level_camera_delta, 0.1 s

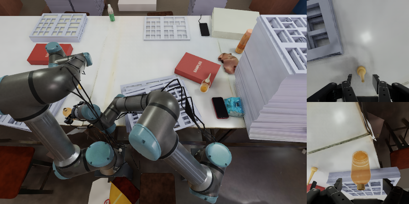R -502 866 436, -69 65 31, -41 0 -91, 87. L -554 908 699, 0 100 0, 44 0 90, 48. Camera 984, -1 86 51, 100 1 0

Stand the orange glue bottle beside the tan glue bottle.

R500500500500500500501 L500492501501509500501
